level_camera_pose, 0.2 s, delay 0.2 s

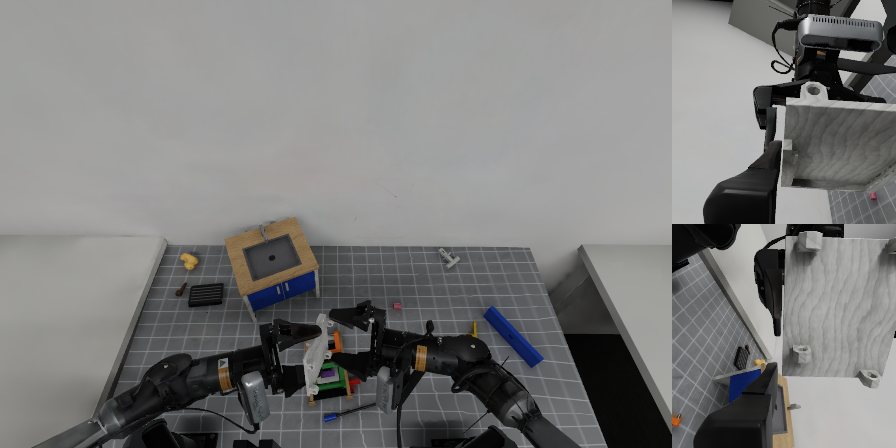R 3 602 233, -96 14 23, -4 -93 38, 98. L -35 597 206, 97 5 23, 4 92 -38, 84. Camera 965, 0 78 63, 100 0 0
R501650308404514523496407538098 L491649301597505523504592462084

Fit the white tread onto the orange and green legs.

R505651307404515523495408538099 L491649301597505523504592462043
